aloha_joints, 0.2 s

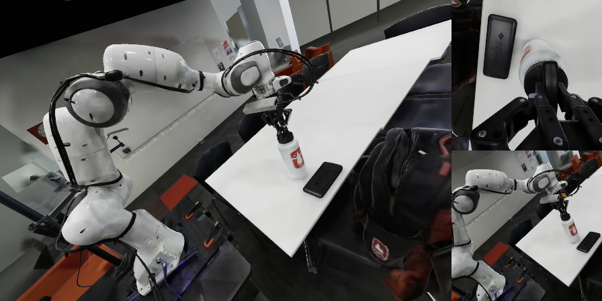R joints -27 30 13 -94 -8 124 -19, 655 -187 276, 1 0 -100, -12 99 0, 18. Camera 198 -602 615, 36 82 -44, 68 -56 -48
[-0.478, 0.522, 0.236, -1.641, -0.147, 2.162, -0.329, 0.21]

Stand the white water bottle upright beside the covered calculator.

[-0.477, 0.526, 0.235, -1.638, -0.147, 2.157, -0.327, 0.07]
